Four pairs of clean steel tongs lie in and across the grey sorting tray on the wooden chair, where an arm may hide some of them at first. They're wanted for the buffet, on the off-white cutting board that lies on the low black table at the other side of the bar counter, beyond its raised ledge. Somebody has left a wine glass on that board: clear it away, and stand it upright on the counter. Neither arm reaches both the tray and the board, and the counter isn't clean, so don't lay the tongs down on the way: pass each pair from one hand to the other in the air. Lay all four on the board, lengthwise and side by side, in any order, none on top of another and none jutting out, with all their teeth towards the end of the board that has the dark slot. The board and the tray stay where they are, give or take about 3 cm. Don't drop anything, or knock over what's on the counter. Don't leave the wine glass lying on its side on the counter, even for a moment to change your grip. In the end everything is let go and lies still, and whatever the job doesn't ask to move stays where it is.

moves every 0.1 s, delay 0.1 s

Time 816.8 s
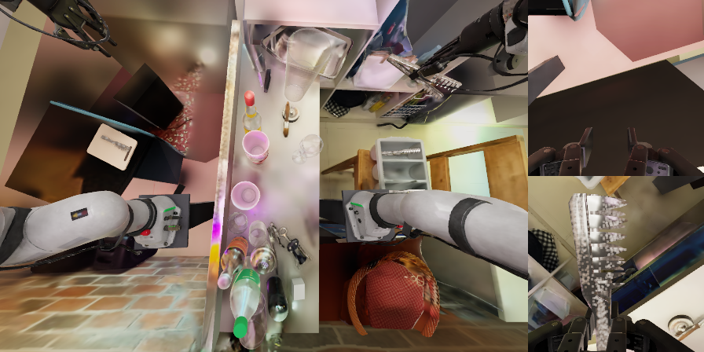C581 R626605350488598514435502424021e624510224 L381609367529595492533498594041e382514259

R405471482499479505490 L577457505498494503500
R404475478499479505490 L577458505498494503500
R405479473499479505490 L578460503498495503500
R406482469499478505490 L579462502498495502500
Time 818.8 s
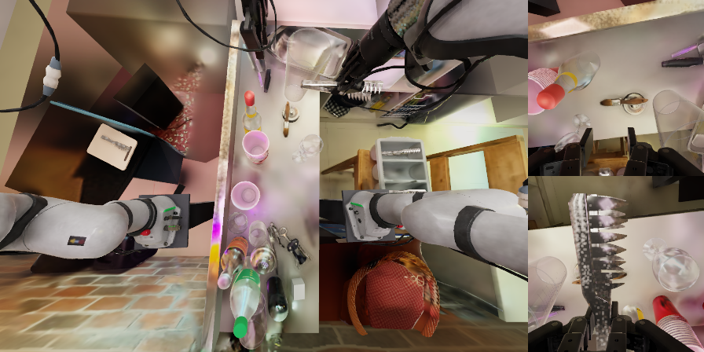C581 R557600329480598503485500401021e623510220 L506585341520598495520500598041e407516259

R502498498 L566504484501494502500
R502499498 L556504488501494502500
R501499499 L542503497501495501500
L530501504501495501500
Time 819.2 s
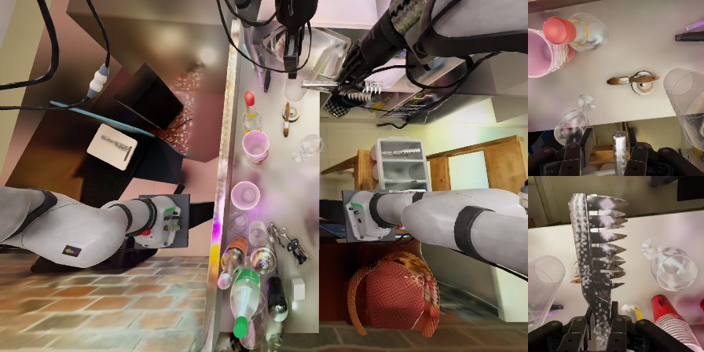C581 R558600329479598502486499401021e623510220 L526587330519598496519501598041e415519262

L518499511501495501500
L510497515501495501500
L505497516501495501500
L502497515501495501500
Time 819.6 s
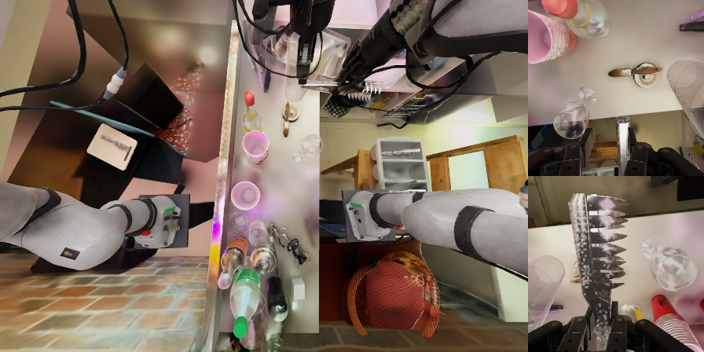C581 R558600329479598502486499401021e623510220 L531588328519598496519501598041e418521264

L502497514501496501500
L502497513501496501500
L503497511501497501500
L503497507
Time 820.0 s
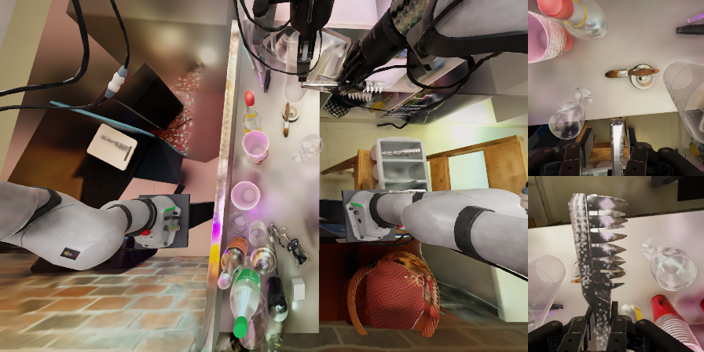C581 R558599329479598503486500401021e623511220 L531588331519598497516500599041e418522265

L502497503
L502497500
L501497498
L500498497
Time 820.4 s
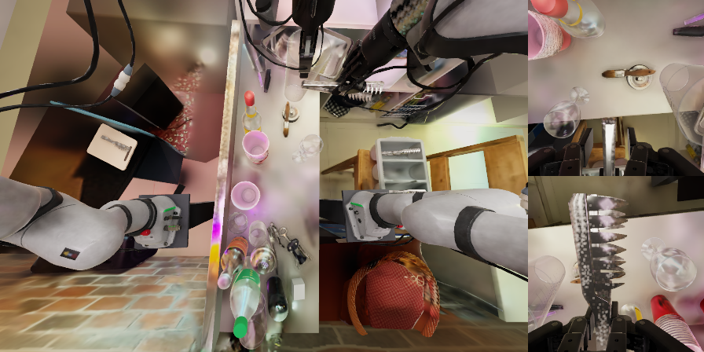C581 R558599329479598503486500401021e623511220 L532588333518598498515500599041e419524266

L499499498
L498500499
L498501500
L498501500
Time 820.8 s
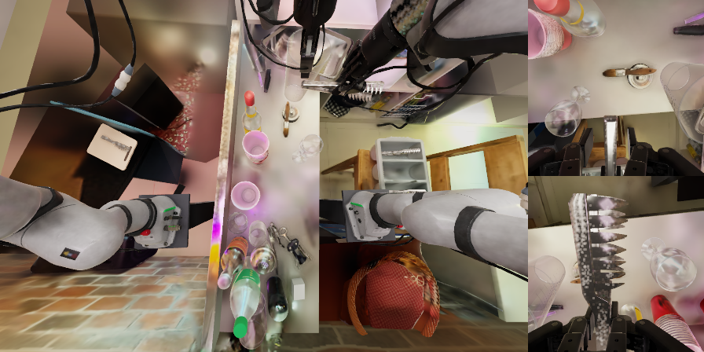C581 R558599329479598503486500401021e623511220 L532587332518598497515500599041e420524267

L498501500
L498501500
L498501500
L498501500
L502506499
L506512498
L513522496
L520530495
L523530496
L523528497
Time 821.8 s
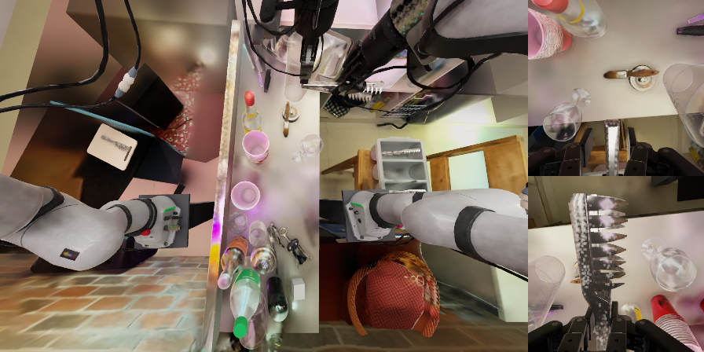C581 R558599329479598503486500401021e623511220 L534593331517599497515500599041e421525267

L519520500
L515514501
L510507502
L508503503
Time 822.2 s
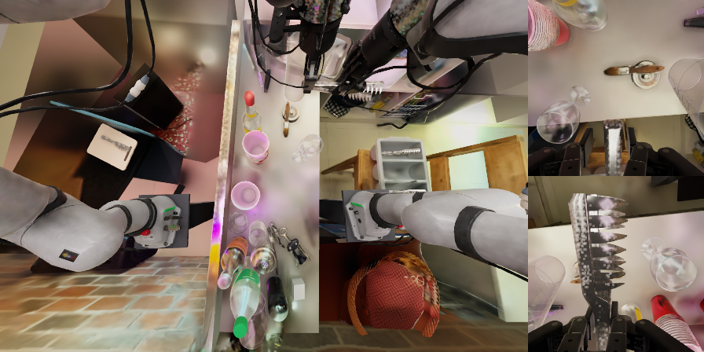C581 R558599329479598503486500401021e623511220 L537599330517599496516501599041e423527269

L507500503
L507500503
L507500503
L507500502
L506501502
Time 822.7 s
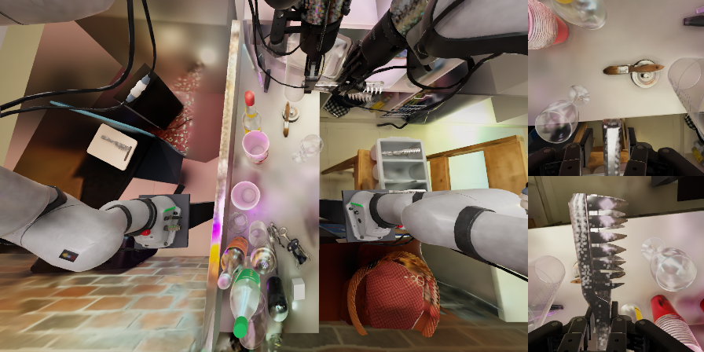C581 R558600329479598503486500401021e623511220 L538600330517598497515501599041e423527270

L504501501
L502502501
L500501502
L500501502
